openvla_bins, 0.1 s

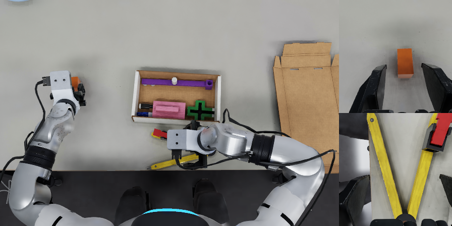R 41 93 907, -41 26 87, 0 -96 29, 82. L -264 -72 952, -8 -53 84, 99 -10 3, 41. Camera 938, 0 -28 -96

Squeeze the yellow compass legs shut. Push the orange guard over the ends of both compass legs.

127 128 130 128 128 128 255 127 128 132 129 127 127 122
